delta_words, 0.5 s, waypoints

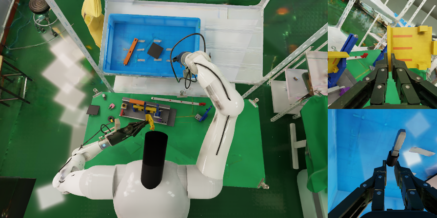R 103 1015 648, -9 81 58, -96 8 -26, 13. L -96 1129 274, 89 -6 46, 34 -58 -74, 5. Camera 1347, 1 95 30, 100 -1 0

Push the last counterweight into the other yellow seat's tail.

R right 1 down 18 away 1 tipaway 0 close 13 L right 0 tipaway 0 close 5
